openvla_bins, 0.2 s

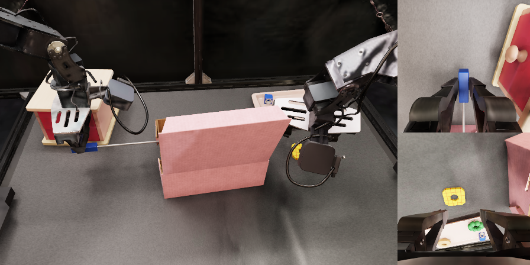R 210 5 663, 3 40 92, -98 -16 10, 49. L -233 25 644, 0 73 69, -16 -68 72, 14. Camera 530, 0 -73 -69

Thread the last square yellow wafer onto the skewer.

129 132 131 130 129 124 199 128 128 128 128 128 128 0
